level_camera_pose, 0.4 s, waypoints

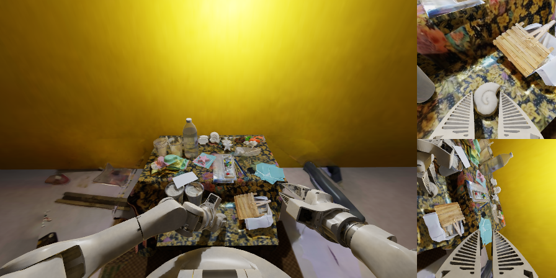R 265 477 399, -14 47 87, 26 -83 49, 24. L 38 755 465, 31 82 49, 84 0 -54, 53. Base. Camera 656, -1 54 84, 100 1 0
R566619350486547587526417549024 L510689366531582549584500446053 B500500500

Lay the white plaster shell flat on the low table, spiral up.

R566619350486547587526417549023 L510689366531582549584500446047
